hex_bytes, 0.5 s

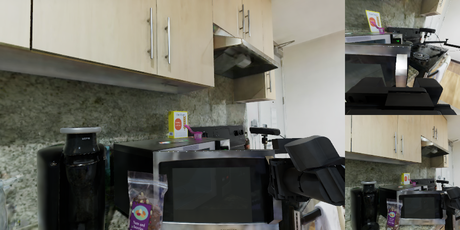R 292 203 487, 0 18 98, 100 0 0, 24. Camera 378, 0 -5 100, 100 2 0

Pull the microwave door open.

8057EA64E8DC8087CD000
